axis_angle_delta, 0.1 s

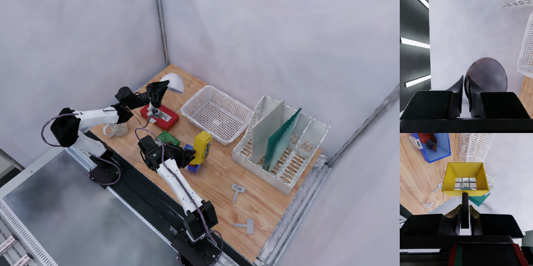R 203 -106 304, 77 0 -64, 62 23 75, 17. L 385 184 372, 74 -62 25, 26 -8 -96, 6. Camera -169 -454 1235, 43 35 -84, 63 -78 0

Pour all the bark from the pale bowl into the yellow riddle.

right position: -0.1 -3.4 -0.7; rotation: 0.75 -0.20 -0.63 6.2; gripper: 0.0
left position: 0.0 0.0 0.0; rotation: 0.21 0.15 -0.97 0.1; gripper: 0.0
